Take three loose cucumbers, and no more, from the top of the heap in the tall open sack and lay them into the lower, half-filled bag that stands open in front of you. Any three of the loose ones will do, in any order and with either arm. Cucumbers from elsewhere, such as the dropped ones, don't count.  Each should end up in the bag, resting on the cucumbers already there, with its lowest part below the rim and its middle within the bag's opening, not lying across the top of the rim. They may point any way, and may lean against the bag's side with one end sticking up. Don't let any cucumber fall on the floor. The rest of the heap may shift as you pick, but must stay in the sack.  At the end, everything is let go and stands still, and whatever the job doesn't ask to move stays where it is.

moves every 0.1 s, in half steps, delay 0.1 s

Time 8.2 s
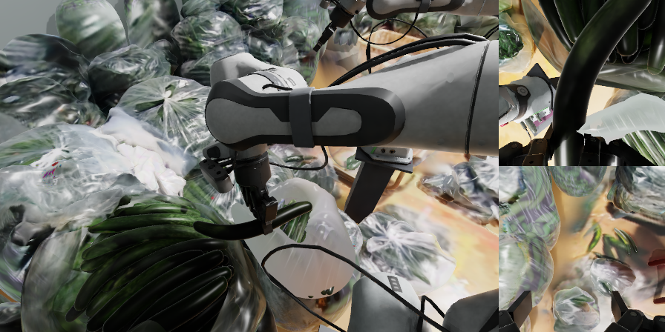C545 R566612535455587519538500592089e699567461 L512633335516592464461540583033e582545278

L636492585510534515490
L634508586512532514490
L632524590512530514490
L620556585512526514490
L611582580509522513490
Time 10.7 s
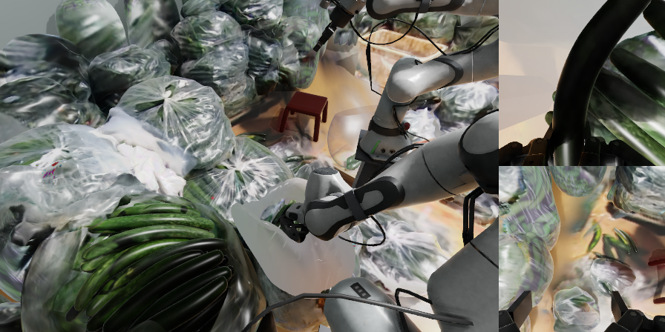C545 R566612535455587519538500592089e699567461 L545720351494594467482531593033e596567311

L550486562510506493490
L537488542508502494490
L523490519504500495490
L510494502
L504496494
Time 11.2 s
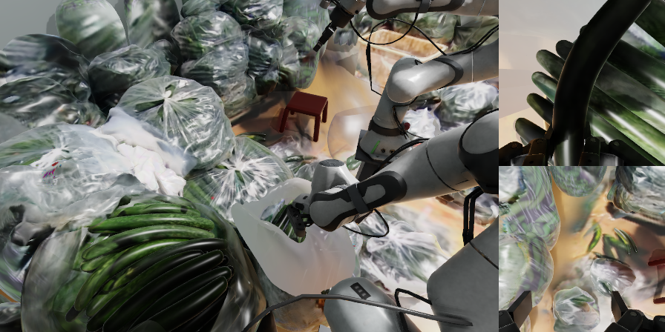C545 R566612535455587519538500592089e699567461 L552718360496596472487527595033e596566311

L500498491
L497500490
L497500490
L496500493
hold
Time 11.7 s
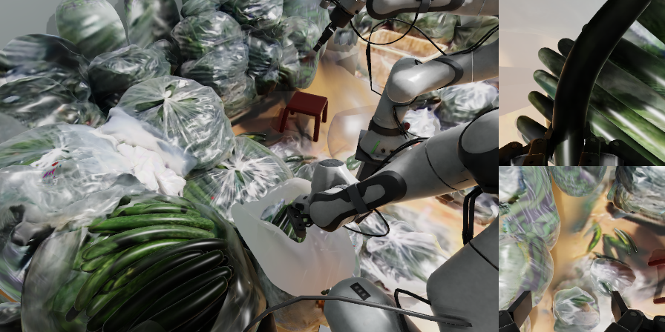C545 R566612535455587519538500592089e699567461 L552718359496596472485527595033e595566311

hold
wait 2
L498506501
L498512501
L498518501
L498522501
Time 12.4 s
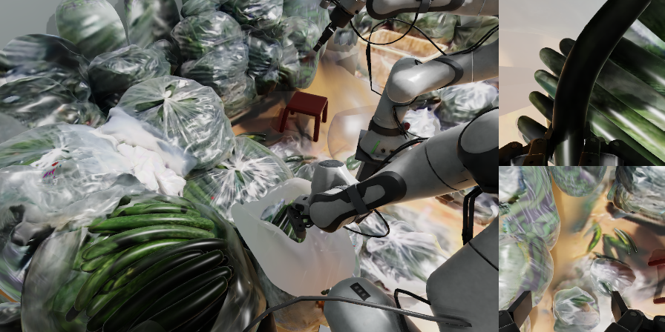C545 R566612535455587519538500592089e699567461 L552719358496596472485527595033e595566311

L496524502
L496526505
L494528505
L494530505
L492532506
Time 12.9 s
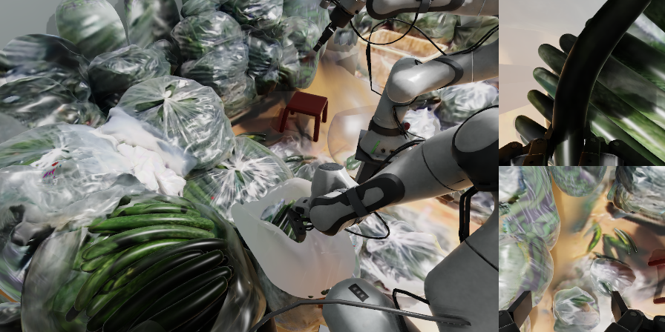C545 R566612535455587519538500592089e699567461 L553721358497596472484527595033e595566313

L491532509
L492532511
L491534514
L491534514
L500500500500500500490
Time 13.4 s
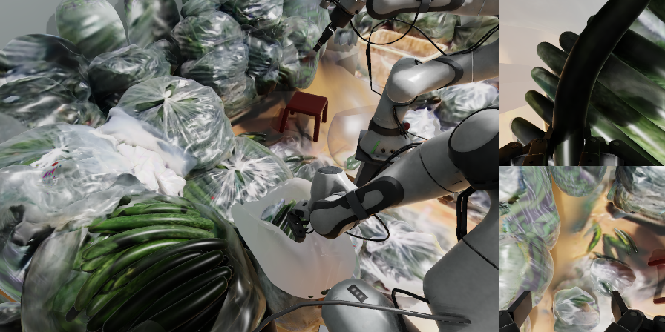C545 R566612535455587519538500592089e699567461 L553723357497596472483527595033e595568314

hold
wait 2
L500500500500500500514
L500500500500500500514
L499500498498502501514
L498502496498502501507
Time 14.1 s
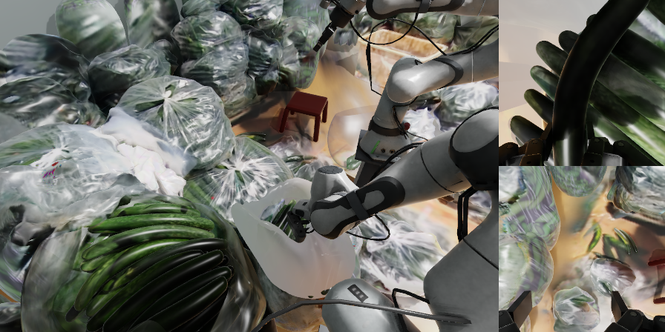C545 R566612535455587519538500592089e699567461 L553723358497596473482526595047e595568313

L499504494
L496506493
L495506496
L496504497
hold
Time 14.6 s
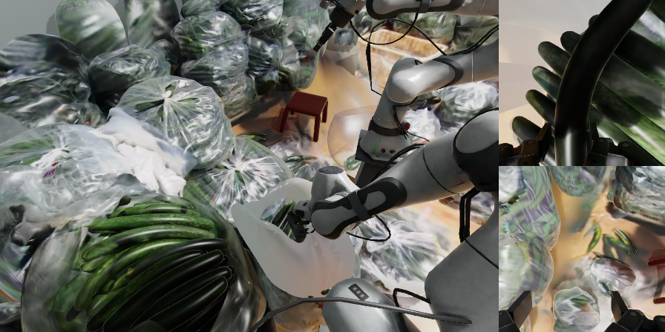C545 R566612535455587519538500592089e699567461 L552723357497596472482527595047e596568313

hold
L502500504
L502482504
L502466504
L502434504
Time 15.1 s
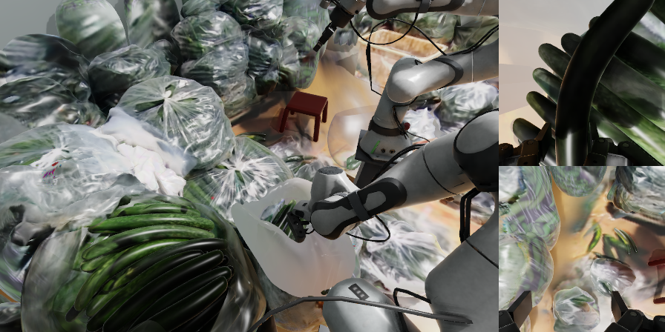C545 R566612535455587519538499592089e699567461 L552722357497596472483527595047e596567311

L504408500
L508372494
L513348486
L517336480501494497500
L520382474502492495500e426412399
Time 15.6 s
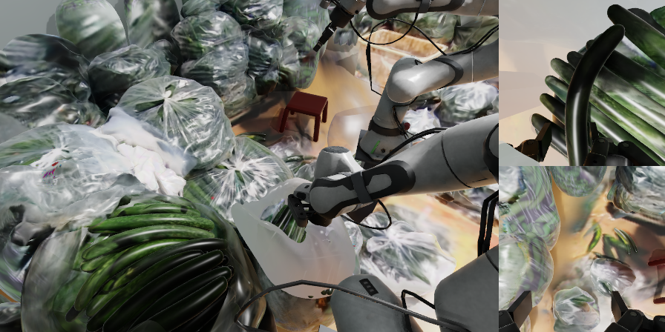C545 R566612535455587519538499592089e699567461 L550700361493596473485525596047e594558299

L523392470502492495500e437430400
L515432468498492496500
L506406472501492506500
L500382478504492512500
L490354480509490518500
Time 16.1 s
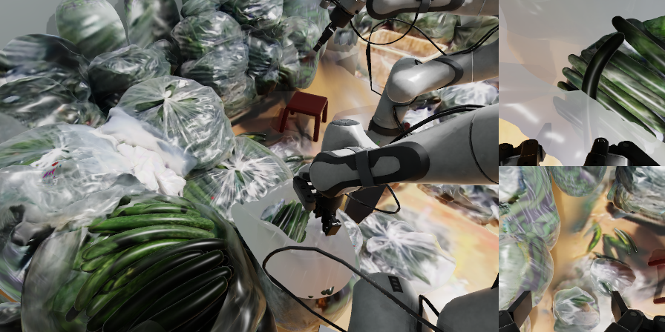C545 R566612535455587519538499592089e699567461 L554679359499597476484523596047e589549280

L479336481513490525500
L458330479517488529500
L440330475519488533500
L407346467520486535500
L381362458517486534500
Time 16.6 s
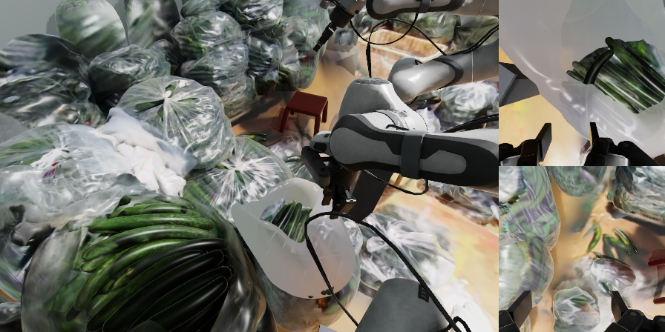C545 R566612535455587519538499592089e699567461 L552651359492599487479511597047e597553260

L353394450516484532500
L334420444517484529500
L318456439516484528500
L304482439517486529500
L296502441517486529500
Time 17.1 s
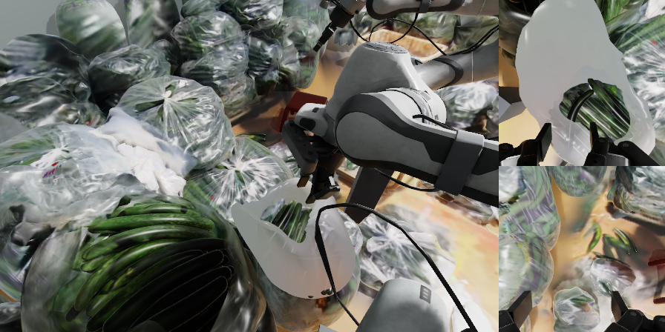C545 R566612535455587519538499592089e699567461 L526629353477597503471490595047e606561251

L295514439516486530500
L299518437515486528500
L302520438515486528500
L303520437514486527500
L307522440512488523500
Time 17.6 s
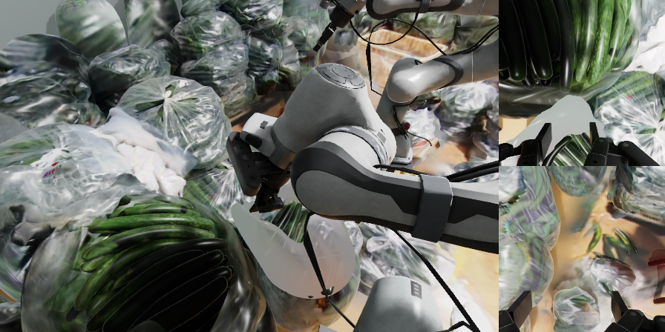C545 R566612535455587519538499592089e699567461 L492627345462591516467471590047e606560257

L308524441510490520500
L310528445508490516500
L312538450506492512500
L315546456505494509500
L334556471
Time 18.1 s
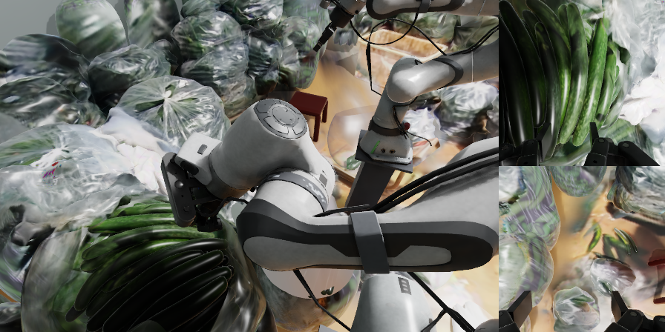C545 R566612535455587519538499592089e699567461 L459627335450584522466458584047e594551268

L350562483
L378564495
L401562504
L433550505
L458536506
